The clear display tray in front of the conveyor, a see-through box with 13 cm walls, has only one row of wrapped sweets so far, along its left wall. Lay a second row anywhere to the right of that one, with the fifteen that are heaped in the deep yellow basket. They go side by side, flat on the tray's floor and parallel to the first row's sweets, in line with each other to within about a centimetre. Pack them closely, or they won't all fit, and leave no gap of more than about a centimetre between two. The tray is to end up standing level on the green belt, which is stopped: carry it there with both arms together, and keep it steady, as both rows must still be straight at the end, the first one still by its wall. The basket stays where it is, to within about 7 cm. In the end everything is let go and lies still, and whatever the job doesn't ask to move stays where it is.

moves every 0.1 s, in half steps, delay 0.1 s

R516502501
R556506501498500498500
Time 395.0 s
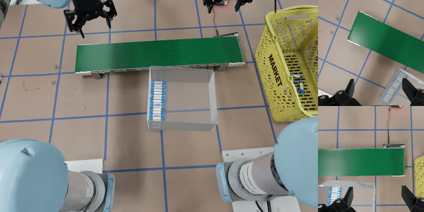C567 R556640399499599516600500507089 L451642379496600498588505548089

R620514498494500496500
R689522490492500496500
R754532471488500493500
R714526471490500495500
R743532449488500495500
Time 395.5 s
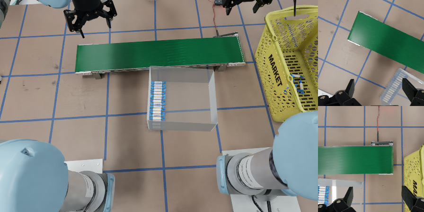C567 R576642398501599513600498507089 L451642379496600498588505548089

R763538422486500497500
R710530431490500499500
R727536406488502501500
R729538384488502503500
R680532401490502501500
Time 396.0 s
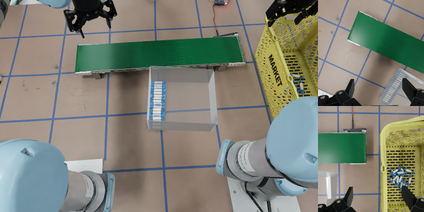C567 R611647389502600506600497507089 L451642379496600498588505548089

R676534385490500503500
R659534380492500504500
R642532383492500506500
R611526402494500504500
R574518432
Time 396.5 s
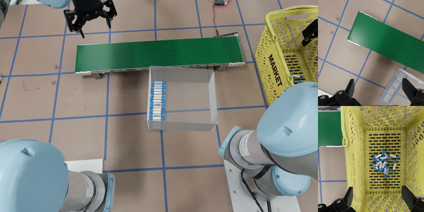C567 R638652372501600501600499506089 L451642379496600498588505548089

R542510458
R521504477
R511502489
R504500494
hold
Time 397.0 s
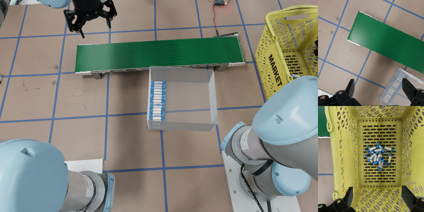C567 R645654365500600500600500506089 L451642379496600498588505548089

hold
R496500504
R496500504
R496500504
R498500504
hold
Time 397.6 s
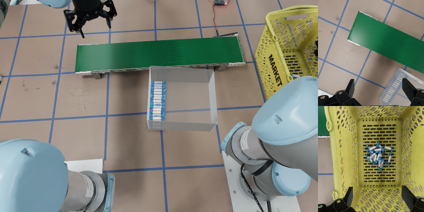C567 R645654365500600500600500506089 L451642379496600498588505548089

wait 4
R502502500500498500500
R508508506500492500500
R515522513500484500500
R523536523500472500500
R532554532500462500500
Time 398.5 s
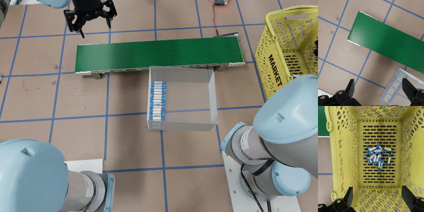C567 R646655366500600500600500510089 L451642379496600498588505548089

R540572538500450502500
R546588544500442502500
R549600549500432502500
R551612553500426502500
R551622553500420500500
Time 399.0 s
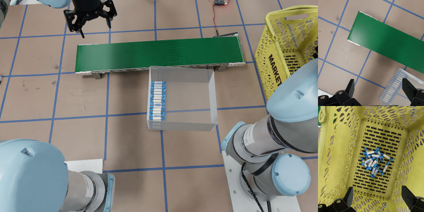C567 R652665372500600500594500535089 L451642379496600498588505548089

R551630553500418500500
R547636549500416500500
R544638544498414500500
R540638540498416500500
R534634536498418500500
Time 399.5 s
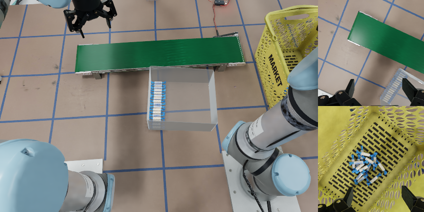C567 R660684380500600500570500571089 L451642379496600498588505548089

R530628530500422500500
R525620523500428502500
R519608519500436502500
R515594515500444502500
R509576511500456500500
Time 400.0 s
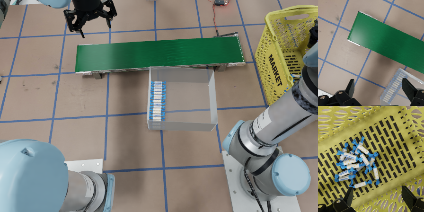C567 R665703385500600500537500593089 L451642379496600498588505548089

R506556506500468500500
R502536502500480500500
R500522500500488500500
R500512498498494500500
R498508498
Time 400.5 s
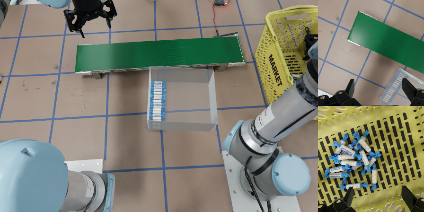C567 R666710386500600500521500598089 L451642379496600498588505548089

R498504498
R498504498
hold
hold
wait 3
R500510500502500504460
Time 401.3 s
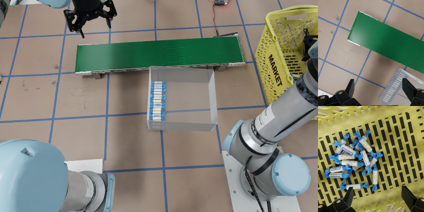C567 R666711386500600499520501598089 L451642379496600498588505548089

R498522500502500506460
R498534500504502508460
R498540500503502510490
R496540500503502510460
R498540500502502508460
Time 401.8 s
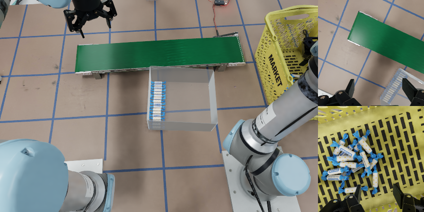C567 R665715386497600500520500598056 L451642379496600498588505548089

R498538500502502504472
R498536500500500502472
R498532500500500502480
R498530500500500500494
R498524500
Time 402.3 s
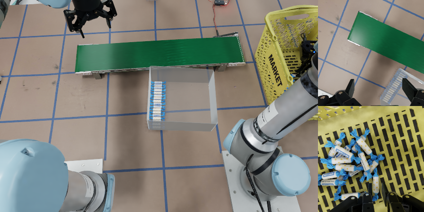C567 R665720386495600501521501598021 L451642379496600498588505548089

R498522500
R498520500
R498516500
R500512500
R500508498
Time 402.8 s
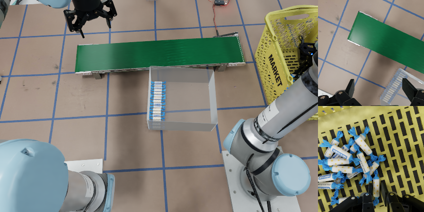C567 R665723386495600501521500598021 L451642379496600498588505548089

R500504498500500500478
R500502498500500500478
R500500498500500500478
hold
R502488500500500500489
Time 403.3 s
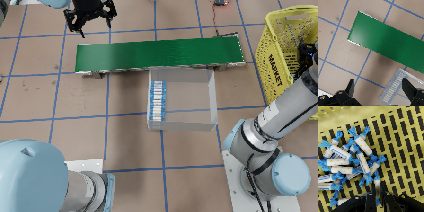C567 R665724386495600501521500598011 L451642379496600498588505548089

R502476500500500500489
R502464500500500500489
R504462500
R504470500
R504480500
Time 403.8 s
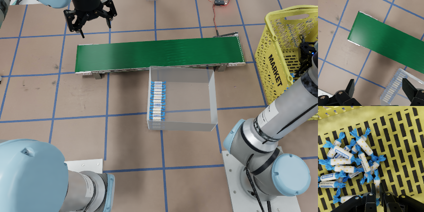C567 R665721386494600500521501598011 L451642379496600498588505548089

R502488502
R502492502
R502494502
hold
hold
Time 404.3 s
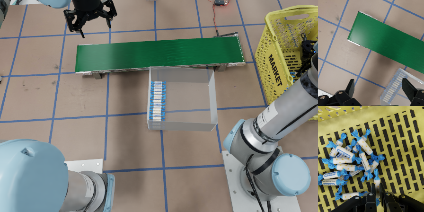C567 R665719386495600501521501598011 L451642379496600498588505548089

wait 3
R500492502
R500462504
R500416508
R495362510500500498490
R488310507
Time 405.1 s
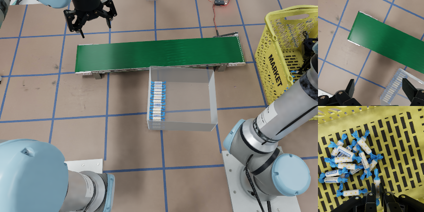C567 R665715386495600501521500598011 L451642379496600498588505548089

R474266501498500494490
R459234486498500494490
R463288484
R449282471
R440286459498500496490
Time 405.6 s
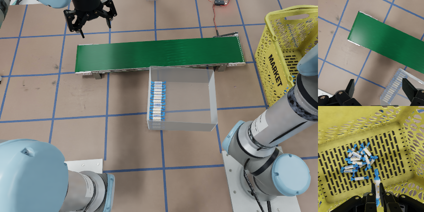C567 R663685387497600500521500598011 L451642379496600498588505548089

R433286448
R431304444500500496490
R441346451
R458398466
R473440479
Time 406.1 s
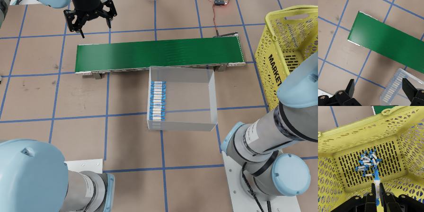C567 R654654380499600500521500598011 L451642379496600498588505548089

R485470489
R492486496
R496494498
hold
hold
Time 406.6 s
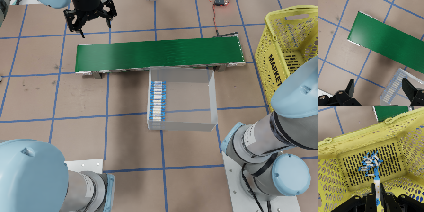C567 R651647378499600500521500598011 L451642379496600498588505548089

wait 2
R492504506
R467514516
R426526530500496500490
R375544545
R321560555498492500490
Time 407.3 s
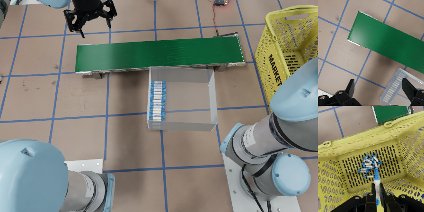C567 R647648379500600500521500598011 L451642379496600498588505548089

R271572556498492500490
R309560542498492500490
R276570530500492500490
R245578512500492500490
R292564503500492500490
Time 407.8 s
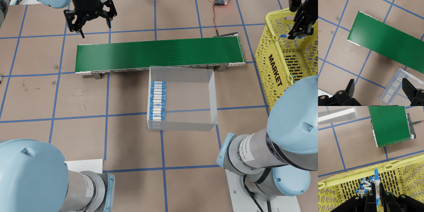C567 R618657387500600500517500599011 L451642379496600498588505548089

R257574483500492500490
R232580458500490500490
R284566458500492500490
R261574433500492500490
R253578407500490500490
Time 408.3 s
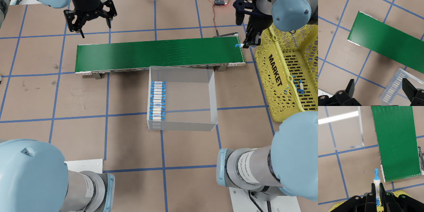C567 R581668385500600500512500599011 L451642379496600498588505548089

R304562419500492500490
R295566395500492500490
R302566377500492500490
R305568361500492500490
R323564358500492500490
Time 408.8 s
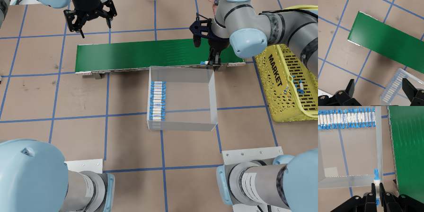C567 R549678371500600500508500600011 L451642379496600498588505548089

R355556370500494500490
R395542398
R434528430
R462518458
R481510477
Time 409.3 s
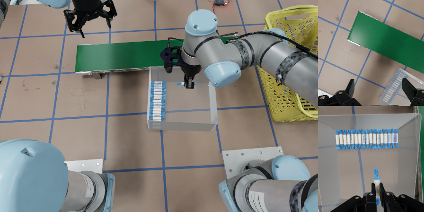C567 R528685354500600500505500600011 L451642379496600498588505548089

R493506490
R496504494
hold
hold
hold
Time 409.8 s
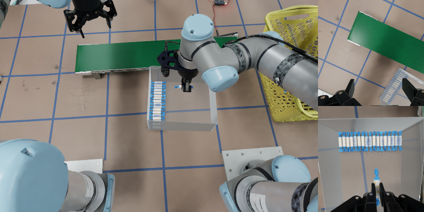C567 R526686352500600500504500600011 L451642379496600498588505548089

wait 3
R504514508
R513554521
R526606535
R544654542
R556684541
R560684531
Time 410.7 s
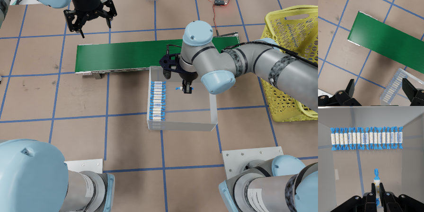C567 R529697355500600500505500600011 L451642379496600498588505548089

R553652519
R540604510
R524562503
R514532501
R506516500
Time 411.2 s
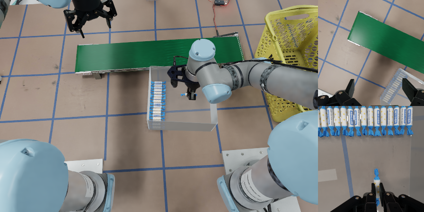C567 R536717358500600500505500600011 L451642379496600498588505548089

R504508500
R502504500
hold
hold
hold
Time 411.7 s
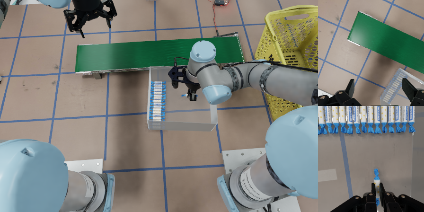C567 R536718358500600500505500600011 L451642379496600498588505548089

hold
R500510500
R500518500
R500524500
R500528500
R500524500
R500522500
R500520500
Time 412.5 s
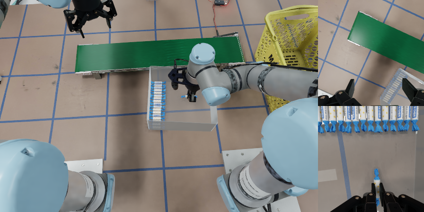C567 R536722358500600500505500600011 L451642379496600498588505548089

R500514506
R499510510
R499506514
R499502516
R499500514
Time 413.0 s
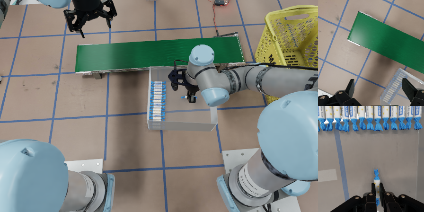C567 R536724359500600500505500600011 L451642379496600498588505548089

R499498510
R500498506500498500514
R500498504500498500510
R500498502500498500510
R500500502500500500510
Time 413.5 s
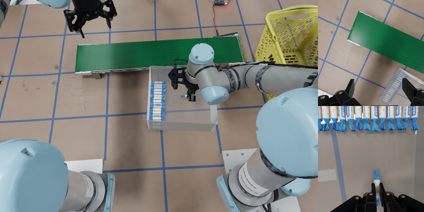C567 R536724360500600500504500600013 L451642379496600498588505548089

R500500500500500500506
hold
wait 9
R500488500
R500474500
R500466500
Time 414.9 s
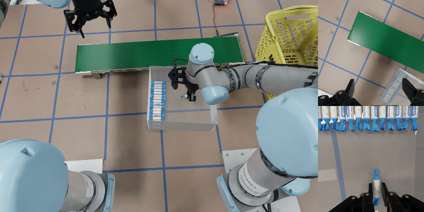C567 R537724360500600500504500600021 L451642379496600498588505548089

R500470502
R500478504
R500486502
R500492502
R500494502
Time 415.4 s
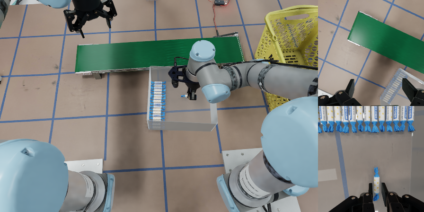C567 R537720360500600499504501600021 L451642379496600498588505548089

R498496502
R498496502
R500498502
hold
hold
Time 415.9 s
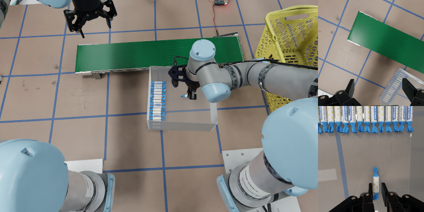C567 R537720360500600500504500600021 L451642379496600498588505548089

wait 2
R498486500
R496450498
R494400494
R495348482
R496314468
R500308458
R502338456
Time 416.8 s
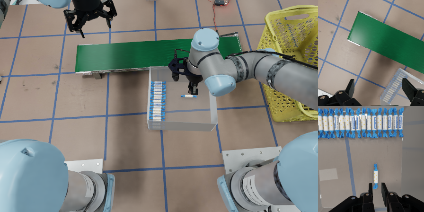C567 R536704359500600500504500600021 L451642379496600498588505548089

R502386466
R501432476
R501464486
R500484494
R500492496
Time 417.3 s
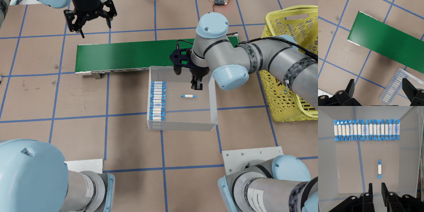C567 R536687354500600500504500600021 L451642379496600498588505548089

hold
hold
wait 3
R506500506
R525492525
R553480551
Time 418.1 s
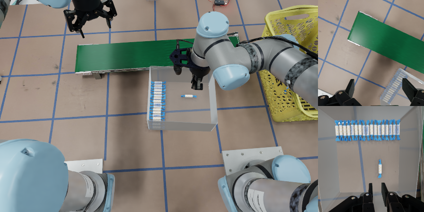C567 R536686354500600500504500600021 L451642379496600498588505548089

R594466579
R637450603500502500500
R680436620500504500500
R722424626
R683438598
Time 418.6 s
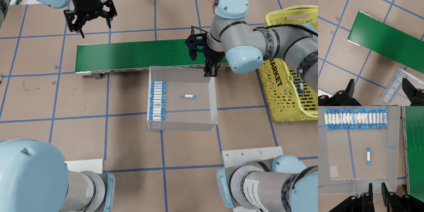C567 R551680366500600500505500600021 L451642379496600498588505548089

R712432589500504500500
R740424577
R697438557
R730430544498504500500
R753422528
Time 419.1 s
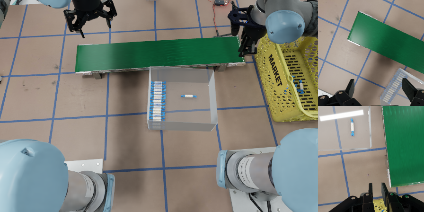C567 R583670380500600500506500600021 L451642379496600498588505548089

R705438515
R728430498500504500500
R737426479
R748422461500506500500
R696438462
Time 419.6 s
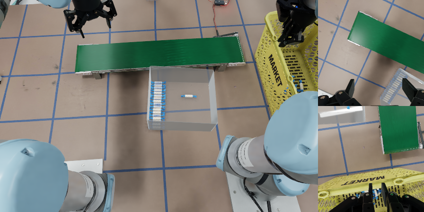C567 R618659382500600500508500600021 L451642379496600498588505548089

R685440452
R663446447
R645452446
R615462454
R578476466
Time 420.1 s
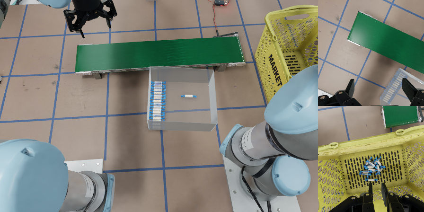C567 R645650375500600500510500600021 L451642379496600498588505548089

R545486480
R525494489
R512498495
R506500496
R504500498
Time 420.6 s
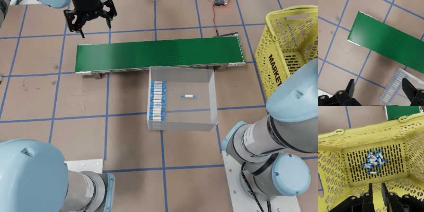C567 R653647372500600499510500599021 L451642379496600498588505548089

hold
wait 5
R504512504
R517542511
R537586520
R555640525
